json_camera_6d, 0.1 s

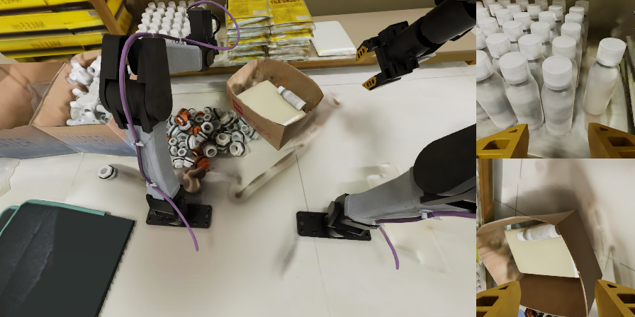R 315 -217 427, -11 2 99, 31 95 2, 50. L -139 -436 640, -23 -67 70, 97 -24 9, 39. Camera 482, -5 -45 -89
{"right": {"position": [0.315, -0.217, 0.427], "rotation": [0.943, -0.314, 0.112, 0.314, 0.949, 0.019], "gripper": 0.050}, "left": {"position": [-0.139, -0.436, 0.640], "rotation": [-0.106, -0.698, -0.708, 0.967, -0.239, 0.091], "gripper": 0.039}}

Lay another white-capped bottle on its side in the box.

{"right": {"position": [0.315, -0.217, 0.427], "rotation": [0.942, -0.315, 0.111, 0.315, 0.949, 0.019], "gripper": 0.050}, "left": {"position": [-0.147, -0.463, 0.646], "rotation": [-0.112, -0.660, -0.743, 0.968, -0.241, 0.068], "gripper": 0.039}}
